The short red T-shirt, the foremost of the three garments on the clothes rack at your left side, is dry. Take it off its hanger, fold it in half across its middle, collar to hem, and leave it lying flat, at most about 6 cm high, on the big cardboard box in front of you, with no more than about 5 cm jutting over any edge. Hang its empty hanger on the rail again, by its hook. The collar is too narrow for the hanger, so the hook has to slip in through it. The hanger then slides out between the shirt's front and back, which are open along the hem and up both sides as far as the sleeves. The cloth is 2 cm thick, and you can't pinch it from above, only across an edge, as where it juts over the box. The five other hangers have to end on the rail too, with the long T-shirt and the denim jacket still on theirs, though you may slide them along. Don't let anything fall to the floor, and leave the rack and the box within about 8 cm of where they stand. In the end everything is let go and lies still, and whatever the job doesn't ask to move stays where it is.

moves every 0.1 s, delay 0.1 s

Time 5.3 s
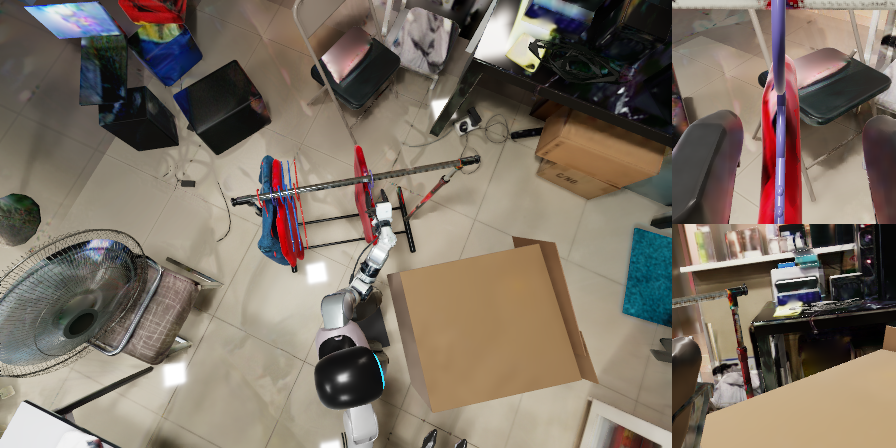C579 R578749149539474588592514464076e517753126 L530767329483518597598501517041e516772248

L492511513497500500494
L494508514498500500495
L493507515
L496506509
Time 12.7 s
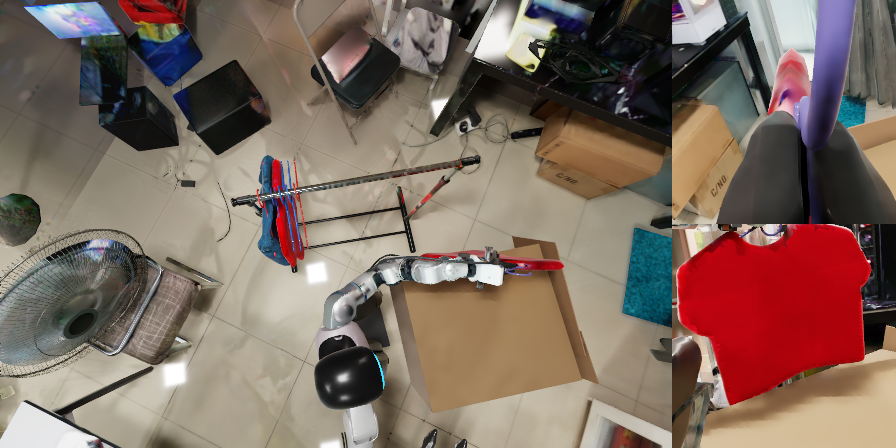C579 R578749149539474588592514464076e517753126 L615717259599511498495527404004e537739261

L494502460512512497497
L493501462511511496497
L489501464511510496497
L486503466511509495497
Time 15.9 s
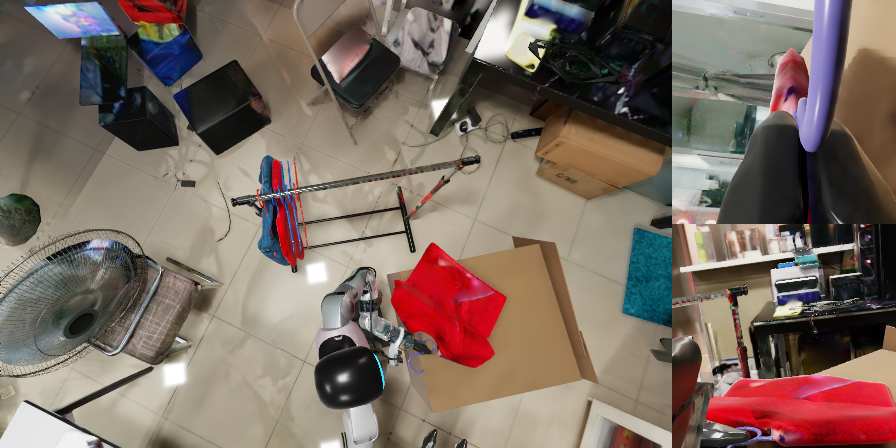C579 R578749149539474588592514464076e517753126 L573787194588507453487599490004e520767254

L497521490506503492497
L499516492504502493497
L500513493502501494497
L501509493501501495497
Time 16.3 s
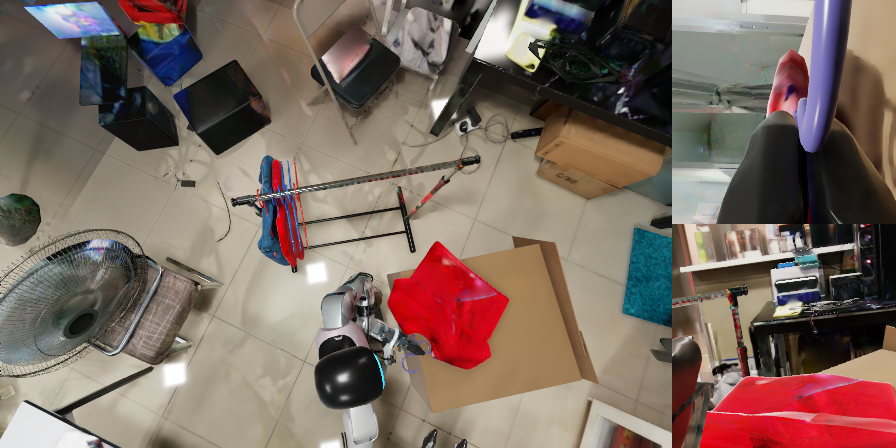C579 R578749149539474588592514464076e517753126 L571796192587505452493600498004e518770249

L502506495500501496497
L502504495500501497497
L502503495
L503503495
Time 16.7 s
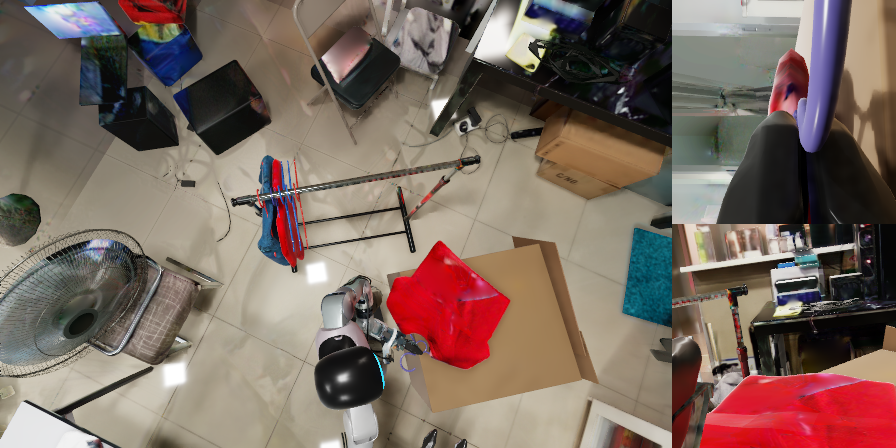C579 R578749149539474588592514464076e517753126 L571800192587504451496600501004e517772246

L503503496
L503503496499500498497
L503500496
L503498495
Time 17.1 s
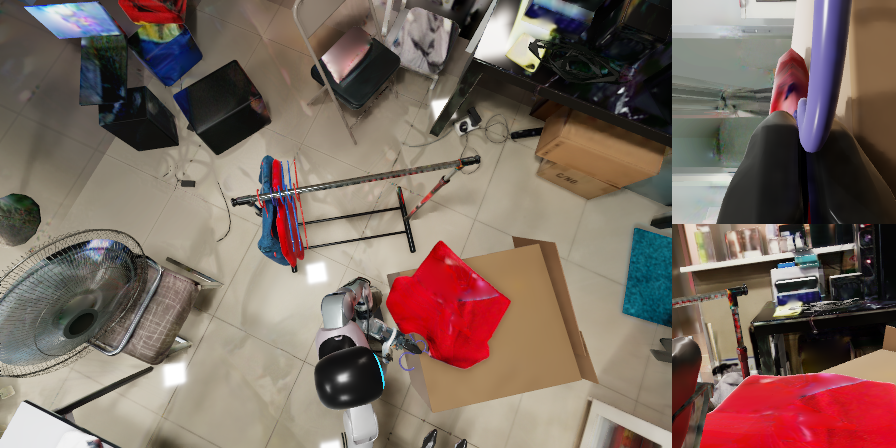C579 R578749149539474588592514463076e517753126 L571803192587504451497600502004e517772245

L503496496
L503495496
L503495496
L503495496
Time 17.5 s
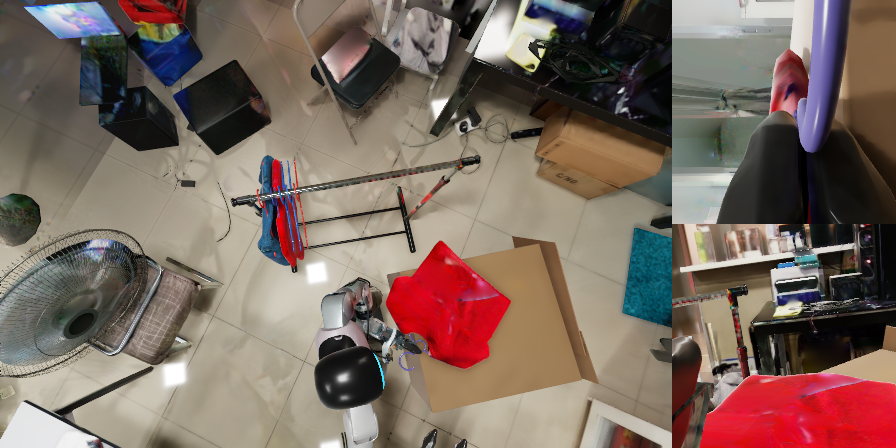C579 R578749149539474588592514463076e517753126 L571803192587503451497600502004e517773244

L502496497
L501496497
L501497498
L500498498
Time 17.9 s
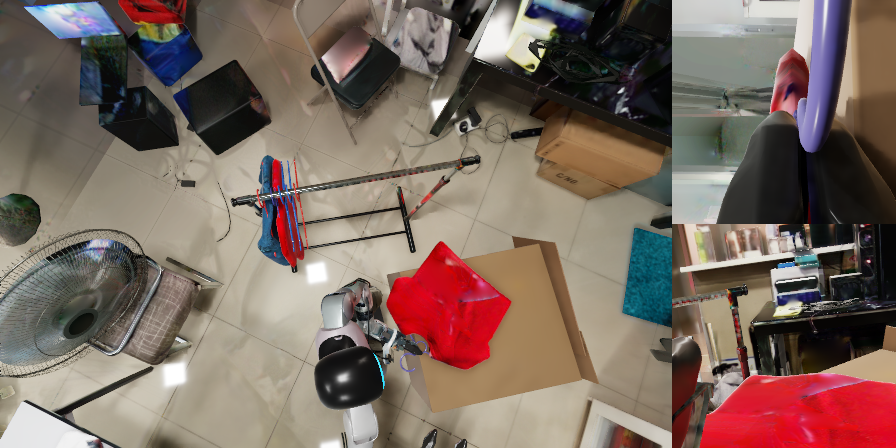C579 R578749149539474588592514463076e517753126 L571803191587502451498600501004e517773244

hold
hold
hold
hold
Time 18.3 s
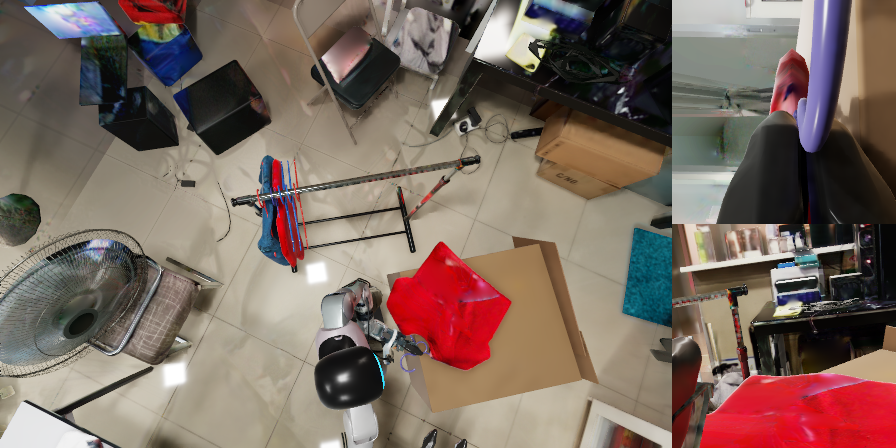C579 R578749149539474588592514463076e517753126 L571802191587502451498600501004e517773244

hold
R494511506499500508495 L500498500500500500514
R487521511499501516495 L500495500500500500513
R482527517500500522492 L489496506500506500511
R482526519501499522495 L479499513500512500500
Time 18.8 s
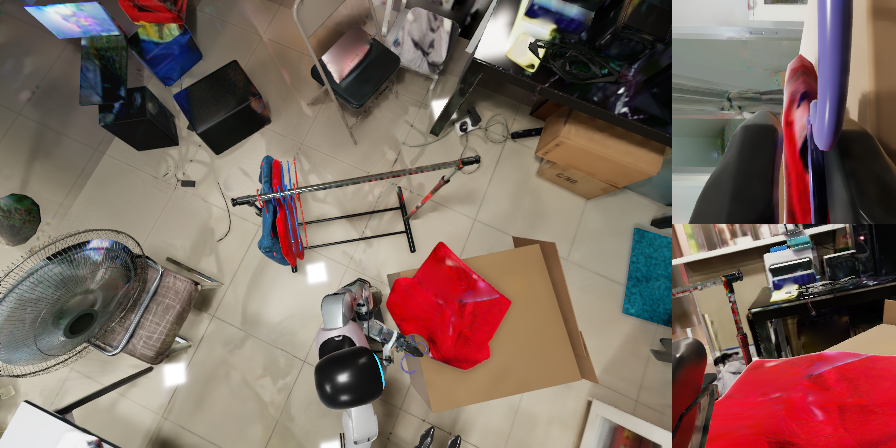C579 R576754150544482588589525461071e513752126 L571801190587501450499600500016e517772245

R482525519501499522492 L468502518500515500515
R482526518501500522494 L463500517499514501515
R488516513501500515500 L473500511499509501509
R489514512502500513494 L476502515499506501521
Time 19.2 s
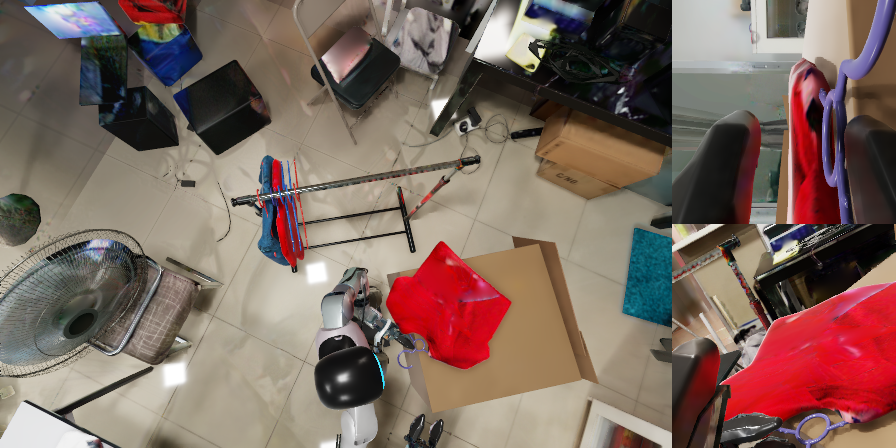C579 R569763155547495588579546461062e505750125 L562801198579501439499600501031e514769255

R489516511501500514495 L476504522499503501520
R487518511501500514500 L476505529500502501512
R487517512501500514495 L479504531500501501516
R488517512501501514495 L482504534500501502515
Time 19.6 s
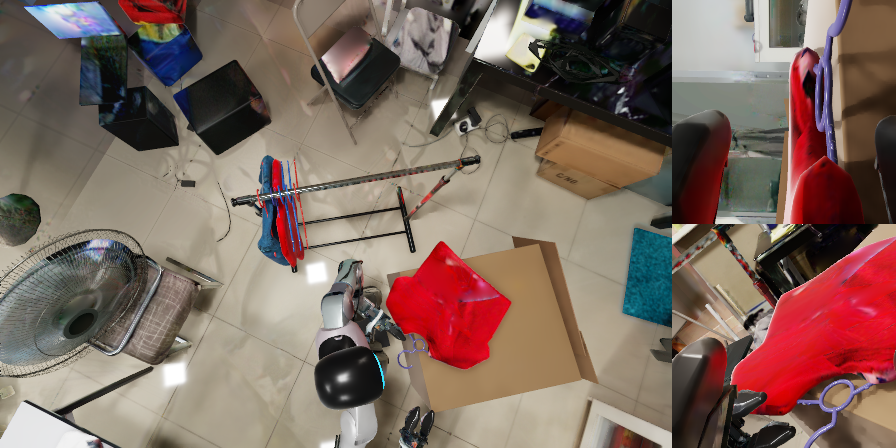C579 R566769159547502588571558461056e502749125 L555801205577500436500600500054e510766262

R487518512501501516500 L482505539500500502509
R491512508501501511500 L487504526
R490513509501500511494 L492505528
R488516510501500513494 L496506535
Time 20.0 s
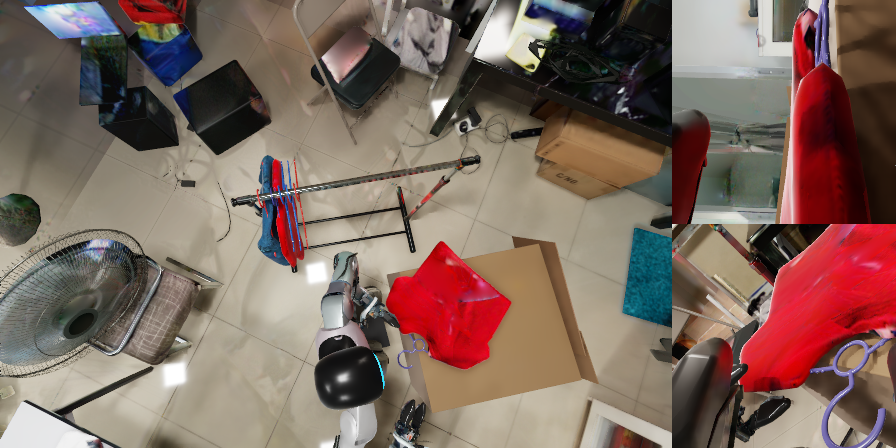C579 R562774162547510588561568460052e500748126 L550801215577499436501600499066e507762267

R486518511501500516500 L498507543502498503500
R485522513502501519495 L508506538501496503500
R485525514503502521495 L517505534501494502500
R486527514504502522494 L515505524501495501500
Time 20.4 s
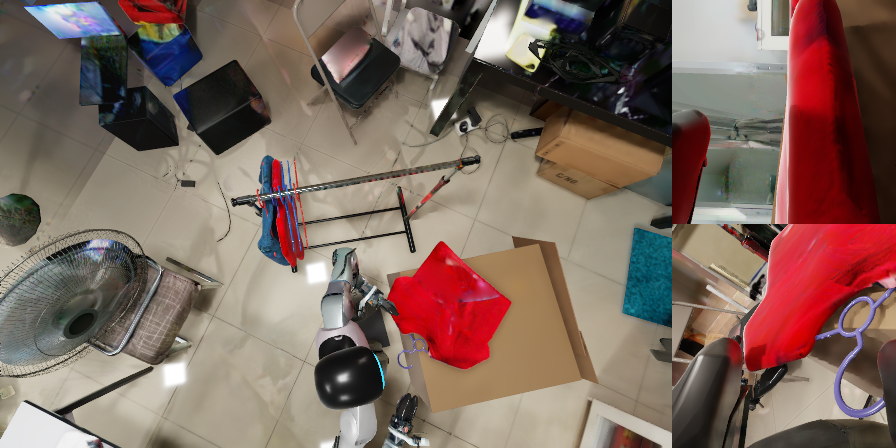C579 R558781165545519588548578459044e499748126 L551802226577499436500600499066e506759270

R488527514506503523500 L508505516501496502500
R492528511508504523500 L502504509501498502500
R495528510510506523500 L501503508502498501500
R496519506507504516500 L501503508502498501500
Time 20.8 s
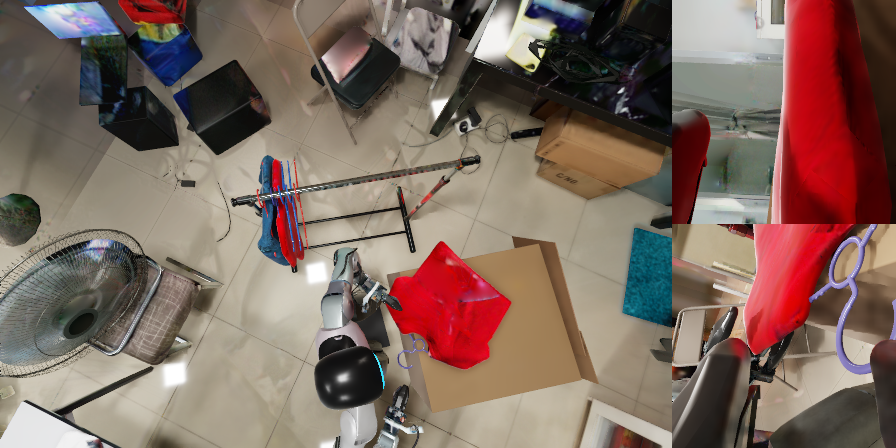C579 R555790169542524588526589463040e501750127 L553802229578499437500600498066e507759270

R497517506507504515495 L501503508502498501500
R498516505507504514495 L501502507
R499517506507504514500 L501501504
R497512504505503511500 L500501502
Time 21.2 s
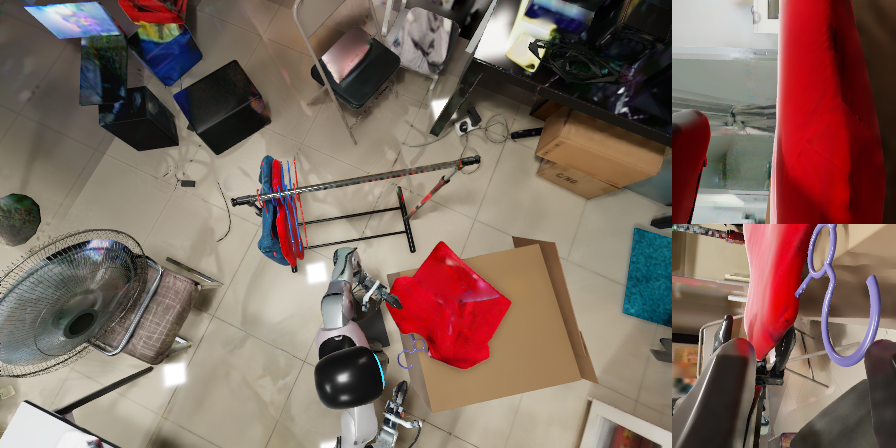C579 R555796171542525587509594469036e504754128 L554803231579500439499600499066e507759270

R497510504505502509500
R497509504505503508500
R498509505505503508500
R498508505505503508500
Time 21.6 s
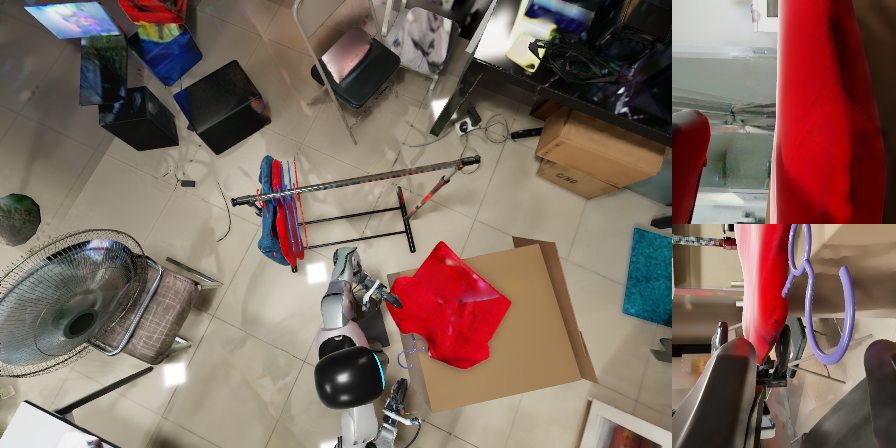C579 R555800172542525587499596472035e506756129 L554803231579500439499600499066e507759270

R498509505505502508500
R498509505505502508500
R497506504504501506500
R497503503503501504500
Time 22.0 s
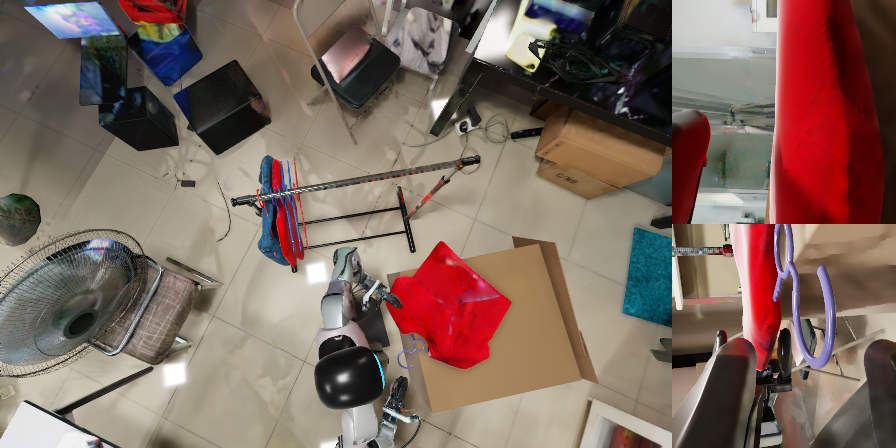C579 R556802172542526587492597475035e507758131 L554803231579501439499600500066e507759270

R497501503502500502500
R498500503
R497500504
R497500503
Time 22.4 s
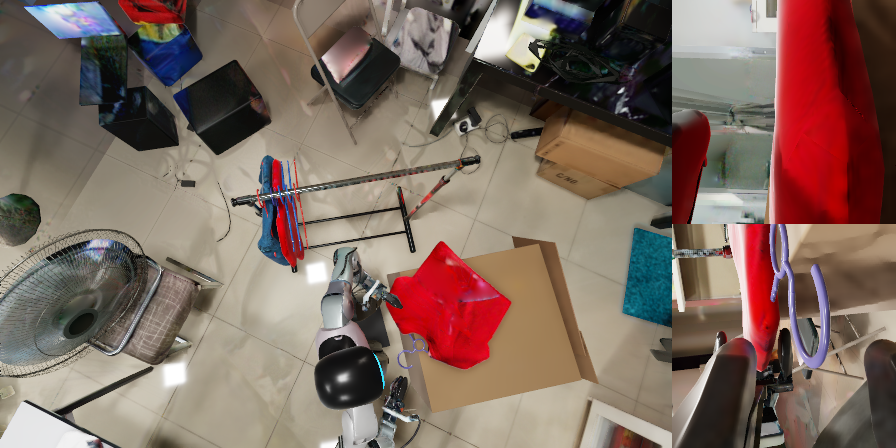C579 R555803172542526587490597476035e507758131 L554803231579501439499600500066e507759270

R498500503
R499499502
hold
hold
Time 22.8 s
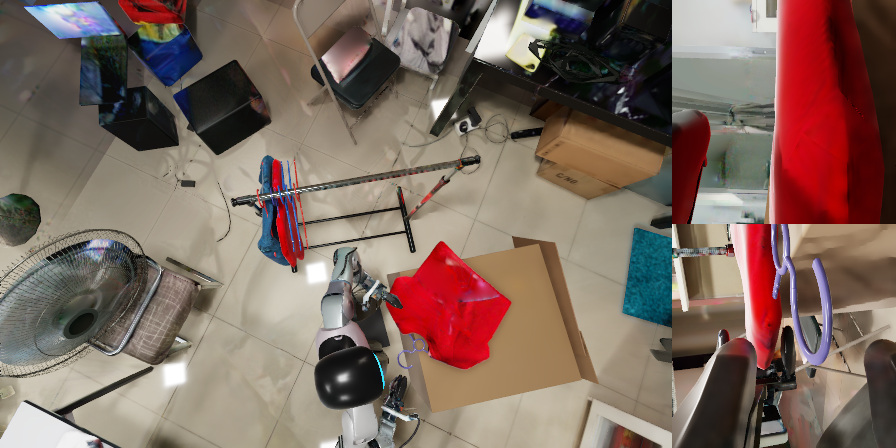C579 R555803173542525587489597477035e507758131 L554803231579501439499600500066e507759270

hold
hold
R501504509 L500502501500500500484
R503509518 L499505502500500500484
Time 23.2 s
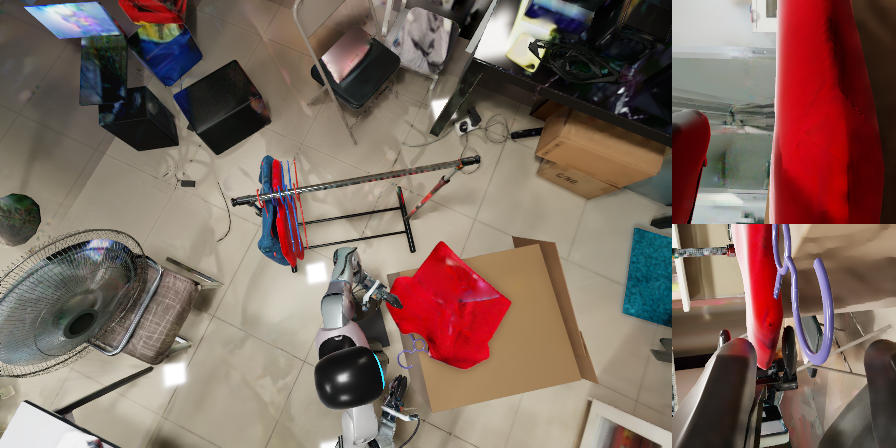C579 R555803173542525587489597478035e507759131 L554803231579501439499600500063e507759270

R504513524 L499506503500500500475
R504514525 L499506502500500500483
R502511515498500501465 L500504501500500500460
R500507506498500501465 L500502500499500499464
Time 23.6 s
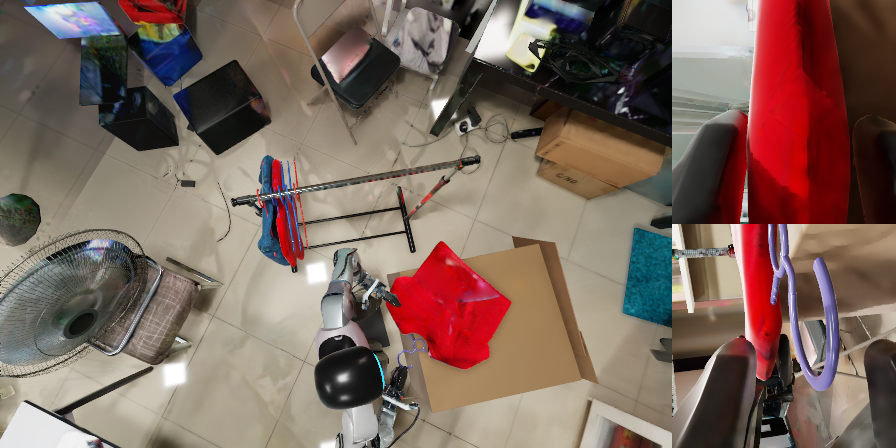C579 R556806181542523588489597479029e508762135 L553805232579501439499600500030e507760270

R500504500498499500479 L500501500499500500478
R500503500 L500501500500500500479
R499503500 L500501499500500501479
R499503500 L500501499501500500479
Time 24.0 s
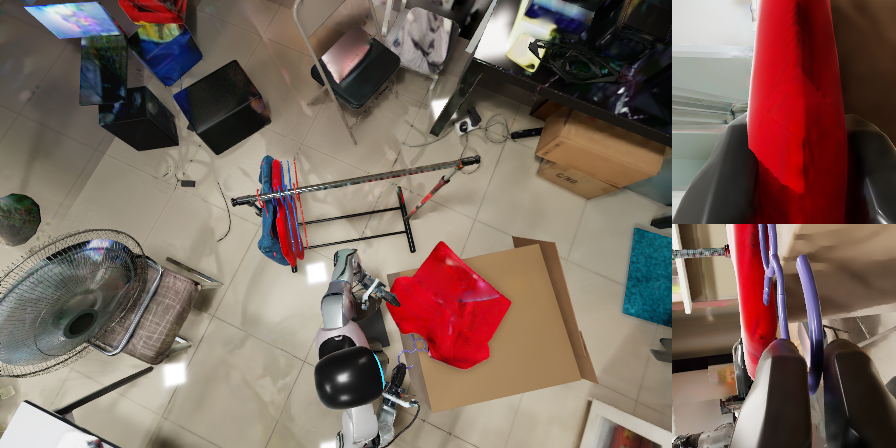C579 R557806182542524588489597479005e508763136 L553805232579500439499600499022e507760269

R507498506
R513493512
R519491519
R521491521
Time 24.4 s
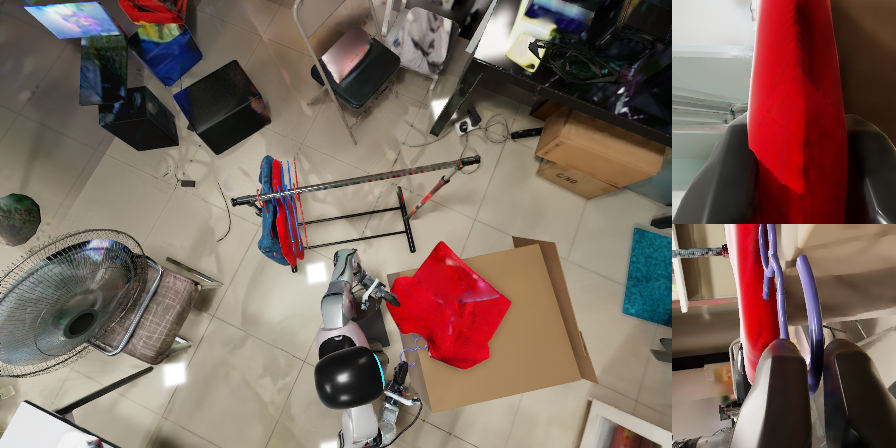C579 R559806185541525588489597477005e510764137 L553805232579500439500600499022e507760269

R522493525
R522495526
R520496526
R518498522
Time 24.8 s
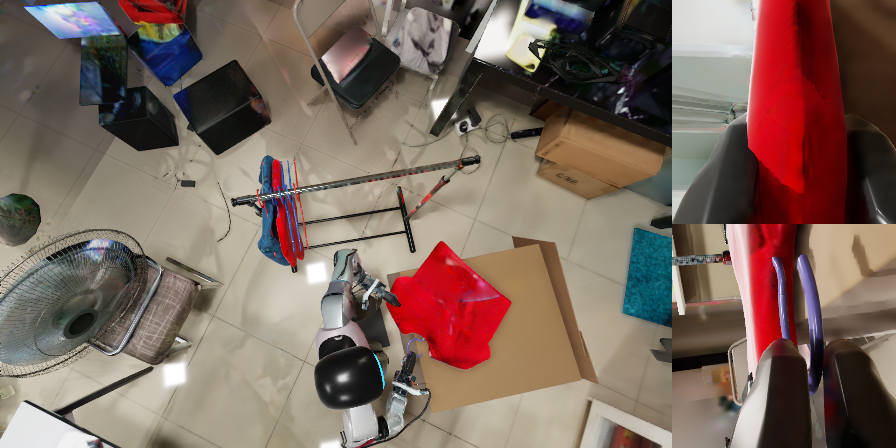C579 R566805193541526588489597477005e514767140 L554805232579500439500600500022e507760269

R515498518
R511498511
R509497510
R509497510
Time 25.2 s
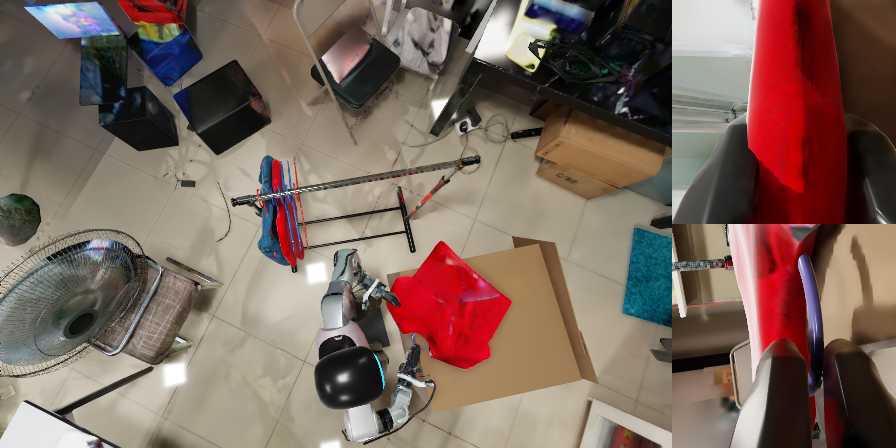C579 R569805198540526588488597477005e517769144 L554805232579500439500600500022e507760269

R509497510
R509497509
R509497509
R509497509
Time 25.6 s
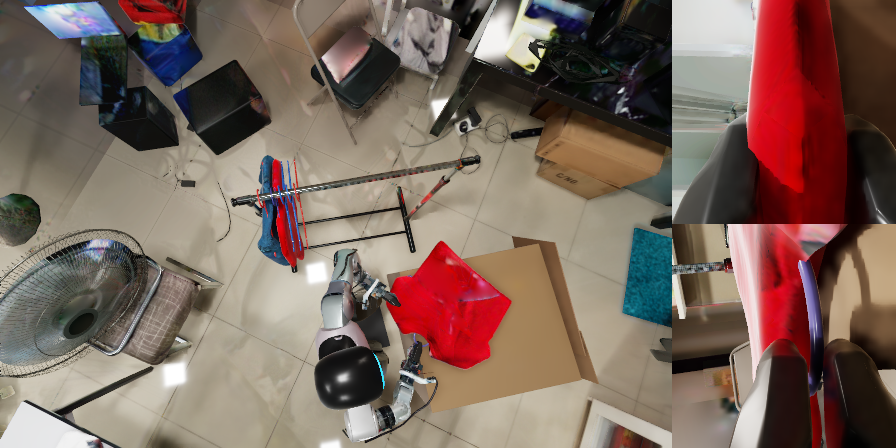C579 R571805201540526588488597477005e519769146 L554805232579500439500600500022e507760269

R508497509
R506496507
R505496505
R504496504
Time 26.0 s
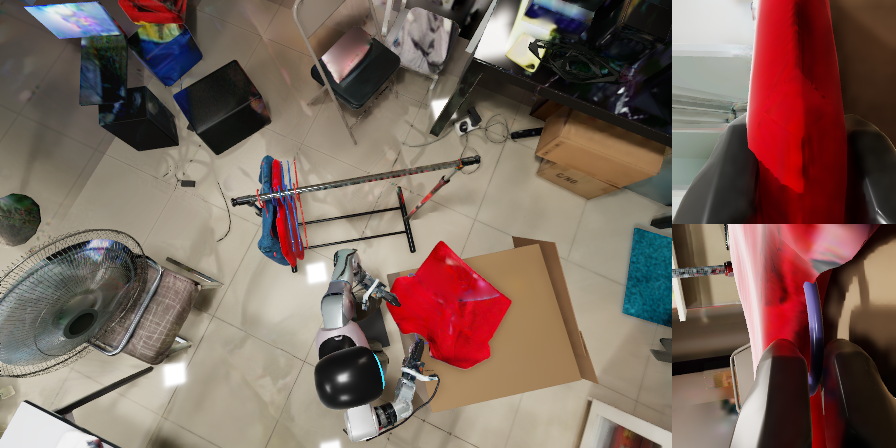C579 R573805203541526588488597477005e520770147 L554805232579500439500600500022e507760269

R504496503
R503496503
R503496503
R503496503
R503496502
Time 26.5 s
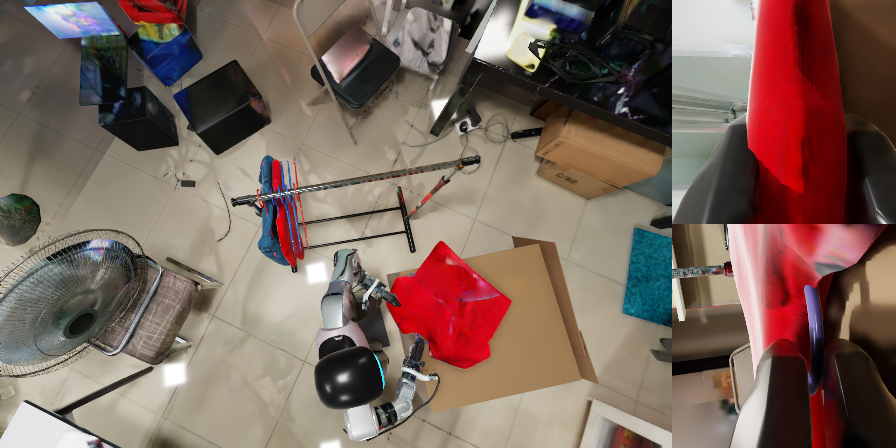C579 R573805203541526587488596477005e520770147 L554805232579500439500600500022e507760269

R502497501
R501497501
R501497501
R501498501
R501498501
R501498501
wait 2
R500499500501500500514
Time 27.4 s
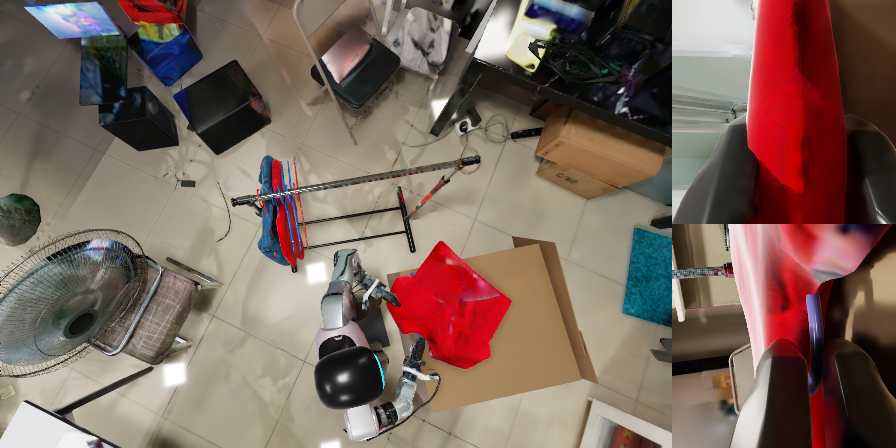C579 R574805204541526587488597477005e521770147 L554805232579500439500600500022e507760269

R500499500501500500512
R500500500500500500508
R498502499
R498502499
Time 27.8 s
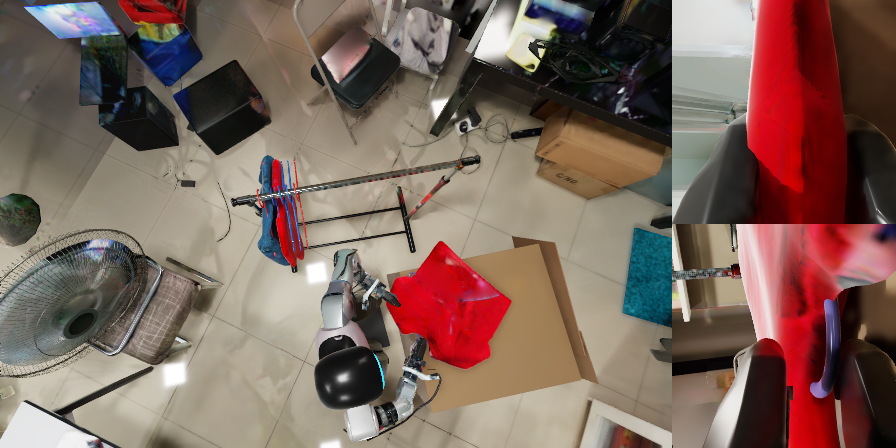C579 R574804204541524588489597478016e521770147 L554805232579500439500600500022e507760269

R498502499
R491500490
R484498481499500499500
R483492475497498492511
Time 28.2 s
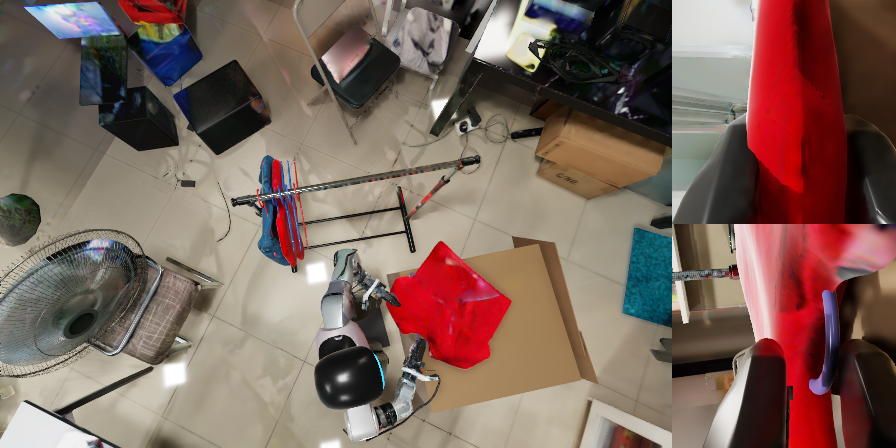C579 R573804202542525587489597478016e519769146 L554805232579500439500600500022e507760269

R486487475494496486511
R488486477492495482515 L505486503496498502490
R490486478491496481509 L510471505493497504490
R494490483493497485505 L511469504493497504490
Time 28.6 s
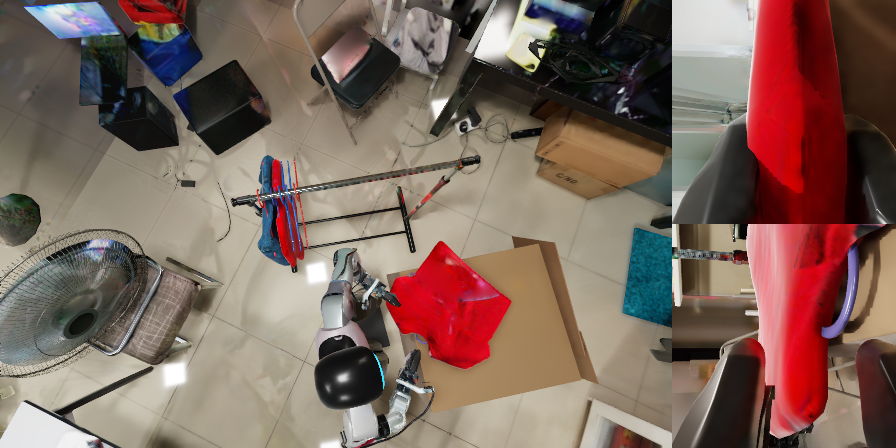C579 R567799194542522588504596474031e513766140 L553804233579503439496600499022e507759270

R495490483493497485509 L517462502490496502490
R494490481493497485509 L520459501489495501490
R493492481492497486505 L520460501489495500490
R496490482493498485509 L521458500488493500490
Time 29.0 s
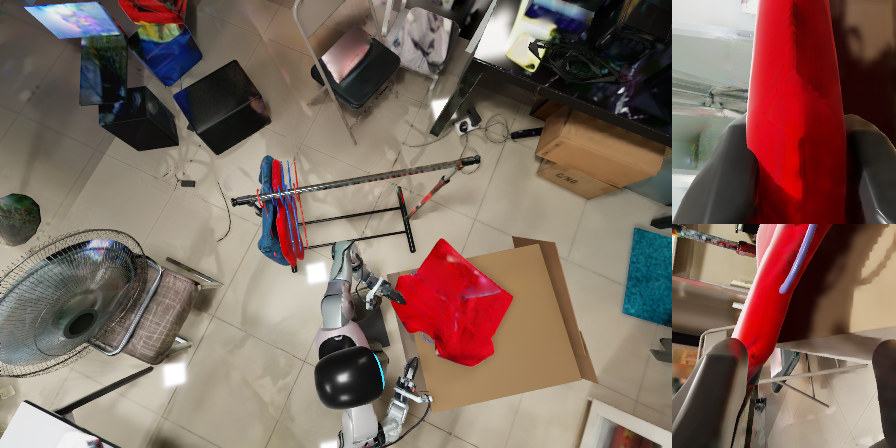C579 R565795189543520588522592469042e509763136 L557794234582504442489599491022e506751275

R498488481493498485508 L523456499487492501490
R499489480494499485505 L524455500488492500490
R501483477494499483505 L528450498486491501490
R503479474494499480500 L530444497484490502490
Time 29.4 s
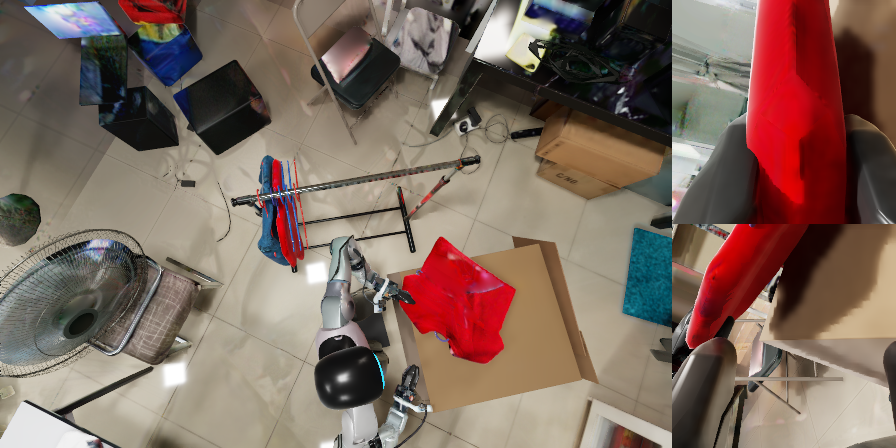C579 R565790183544516588538586465050e506759132 L563784234586504449483596479022e505745278

R507473470495499477506 L532440496481488502490
R510470469496500476500 L531441493481487502490
R512469468496500476506 L529444491480487502490
R513470466496501477505 L527446491480487502490
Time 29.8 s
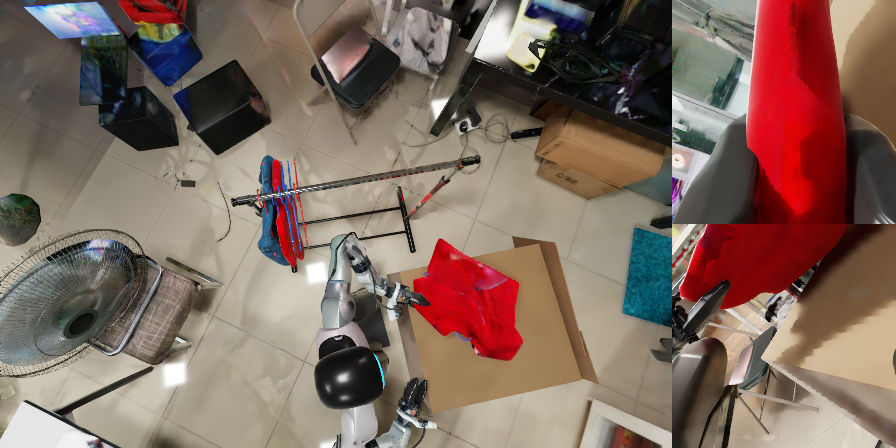C579 R567779175546505589560572465057e504756130 L572770233592504460478589459022e506741279

R514470466497501477507 L525449494479488502490
R514469466497502477500 L523451499479489501490
R513469466496502477506 L521452507478489500490
R513469466496502477500 L520454512478490499490
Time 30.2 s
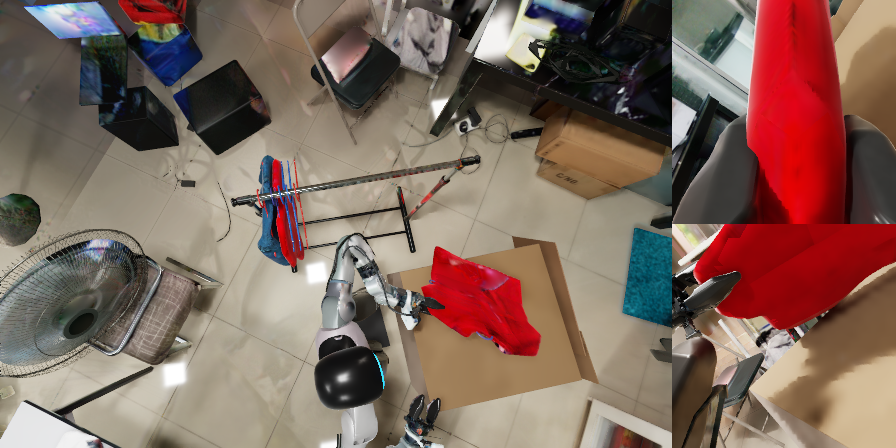C579 R571767166545492589577553466065e507755128 L579759231596506472477574437022e510740278

R513469466497502477506 L519455517478491499490
R513470466497502478500 L518457518478492498490
R509481474497503485500 L514463514484494496490
R509480474497503486500 L512466516485495495490
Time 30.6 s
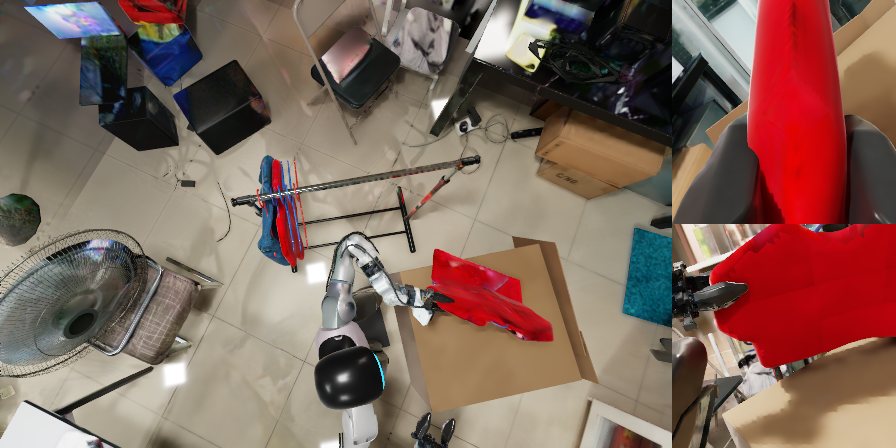C579 R576756157541480589589531466072e512754127 L584751235598508480480556420022e510738278

R509476473497503484500 L512466520485495495490
R509480477497503487500 L510469518487496494490
R505491485498503493500 L509471520487496494490
R502499492498502498500 L508473524485497495490
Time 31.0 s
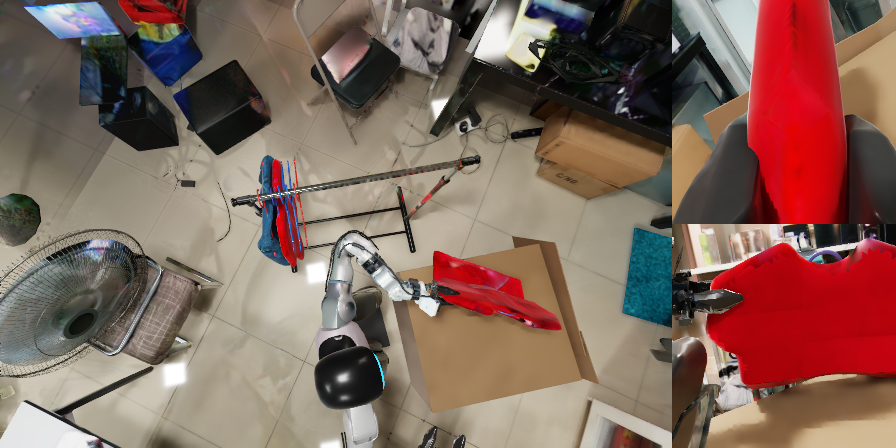C579 R578749150538474589592516465072e517753127 L587748240598508483482543412022e509736279

R502499494 L509471531483496495490
R501500495498502500500 L510471532482497494490
R501500495498502501500e498492495 L510471533483497494490
R501500496e499492495 L509471534483497494490
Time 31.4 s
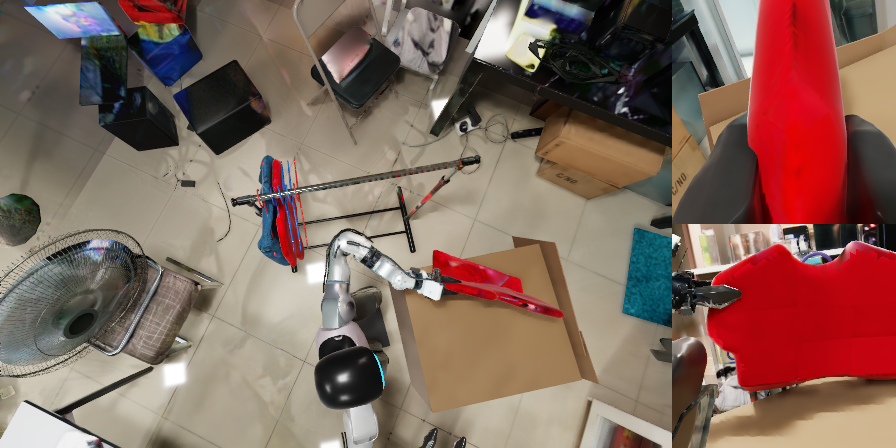C579 R578749149538474589592514465072e518753127 L589747249598509485483525405022e505735280

R502500498 L508470532485497494490
L508470529486497494490
L506470520491497494490
L505470513495497493490
